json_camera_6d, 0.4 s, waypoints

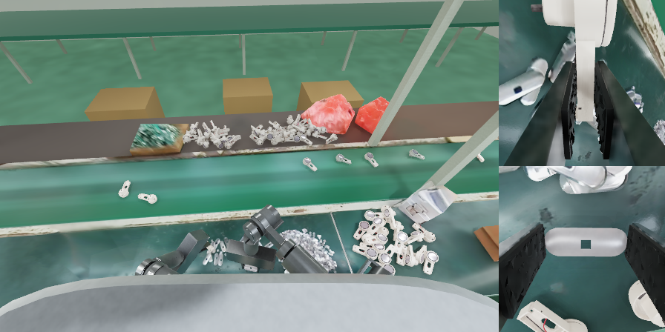R 6 394 841, 0 67 75, 98 16 -15, 52. L -175 320 865, 31 14 94, 58 -81 -7, 10. Base. Camera 942, 0 -66 -75
{"right": {"position": [0.006, 0.394, 0.841], "rotation": [0.219, -0.728, 0.649, 0.976, 0.162, -0.147], "gripper": 0.052}, "left": {"position": [-0.175, 0.320, 0.865], "rotation": [-0.756, -0.564, 0.331, 0.577, -0.814, -0.069], "gripper": 0.010}, "base": [0.000, 0.000, 0.000]}

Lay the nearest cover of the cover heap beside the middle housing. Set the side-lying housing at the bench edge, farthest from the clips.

{"right": {"position": [-0.038, 0.420, 0.824], "rotation": [0.218, -0.729, 0.649, 0.976, 0.164, -0.145], "gripper": 0.044}, "left": {"position": [-0.176, 0.402, 0.796], "rotation": [-0.835, -0.484, 0.261, 0.497, -0.868, -0.020], "gripper": 0.004}, "base": [0.000, 0.000, 0.000]}
